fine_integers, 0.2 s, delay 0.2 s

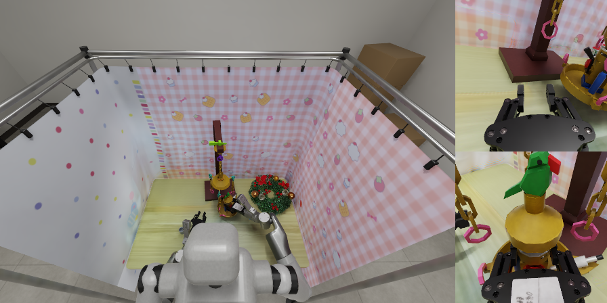R 435 -44 127, 57 78 -27, 81 -59 0, 42. L 378 125 87, 96 -27 -2, -25 -93 25, 30. Camera -113 -31 1173, 69 0 -72, 0 -100 1
43463,-4390,12689,-19160,-9770,-14485,4196,37836,12503,8742,20192,-201,19093,2969

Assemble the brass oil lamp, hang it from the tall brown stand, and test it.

45741,-943,13910,-19074,-9729,-14550,3058,37845,12498,8744,20195,-207,19094,3052
